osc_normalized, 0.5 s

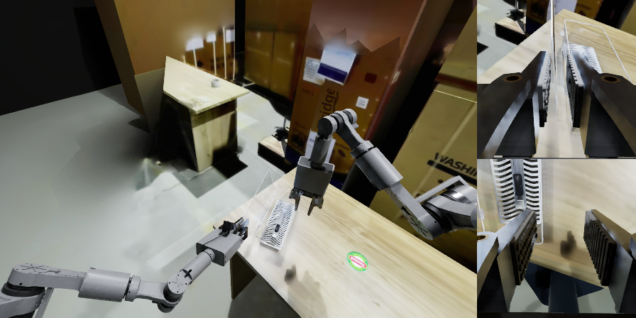R 543 -218 220, 0 0 -100, -42 -91 0, 36. L 529 -16 156, 79 -49 -37, -45 -87 21, 12. Base. Camera 57 1 838, 77 0 -64, 1 -100 0

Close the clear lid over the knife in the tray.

[0.000, 0.000, 0.000, 0.000, 0.000, 0.000, 0.10, -0.052, -0.127, 0.031, 0.225, -0.220, -0.207, 0.66, 0.000, 0.000, 0.000]
